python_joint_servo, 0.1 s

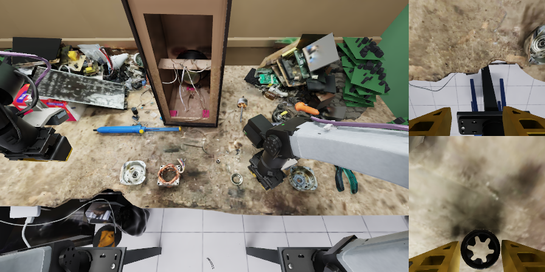R joints 29 97 53 -50 0 88, 223 -187 22, -6 -3 -100, -86 -51 7, 29. L joints 11 83 76 -84 0 11, 228 356 181, -1 0 -100, 0 -100 0, 37. Camera 52 -8 556, 53 0 -85, 0 -100 0
right.servo_j([0.504, 1.698, 0.932, -0.874, 0.002, 1.543])
right.gripper.move(0.029)
left.servo_j([0.198, 1.441, 1.332, -1.470, 0.001, 0.198])
left.gripper.move(0.037)

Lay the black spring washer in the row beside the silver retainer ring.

right.servo_j([0.502, 1.676, 0.916, -0.827, 0.000, 1.548])
right.gripper.move(0.000)
